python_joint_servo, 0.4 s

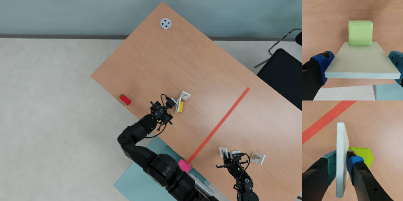R joints 16 51 -54 95 43 11 -25, 257 -106 115, 38 51 -77, 76 -65 -5, 5. L joints 13 -53 7 91 -51 0 60, 207 305 94, 18 -2 -98, -11 -99 -1, 56. Camera 66 272 1277, 13 11 -99, 65 -76 0
right.servo_j([0.272, 0.888, -0.937, 1.656, 0.746, 0.189, -0.435])
right.gripper.move(0.005)
left.servo_j([0.220, -0.926, 0.128, 1.585, -0.886, -0.005, 1.054])
left.gripper.move(0.056)

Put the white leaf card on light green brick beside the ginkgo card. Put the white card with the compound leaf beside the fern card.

right.servo_j([0.134, 1.000, -0.811, 1.639, 0.817, 0.155, -0.339])
right.gripper.move(0.000)
left.servo_j([0.222, -0.866, 0.162, 1.649, -0.841, 0.108, 1.080])
left.gripper.move(0.015)
